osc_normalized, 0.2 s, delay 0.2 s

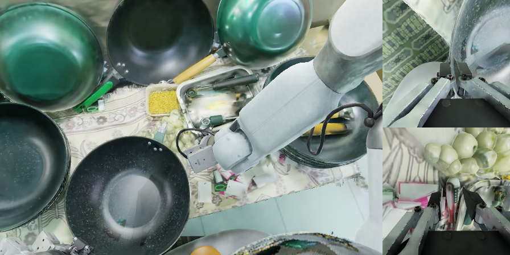R 421 -98 33, 40 9 -91, 90 12 41, 32. L 236 266 82, 15 -17 -97, 58 -78 23, 7. Camera 140 34 939, 35 -12 -93, -33 -94 0

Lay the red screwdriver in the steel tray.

[0.004, 0.000, -0.011, -0.002, -0.003, -0.001, 1.00, 0.000, 0.000, 0.000, 0.000, 0.000, 0.000, 1.00]
